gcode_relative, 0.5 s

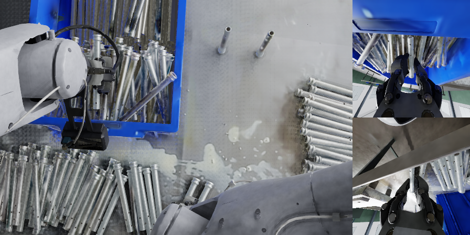R 220 -40 13, 11 -4 -99, 38 92 0, 10. L 445 150 115, 21 -13 -97, -2 99 -14, 11. Camera 248 -5 968, 16 1 -99, 9 -100 0

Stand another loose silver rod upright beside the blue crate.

T1 G91 G1 X17.9 Y-7.7 Z41.2 A5.5 B2.0 C-4.7 S0.0
T2 G91 G1 X-1.7 Y0.2 Z18.3 A0.0 B0.0 C-0.1 S27.6
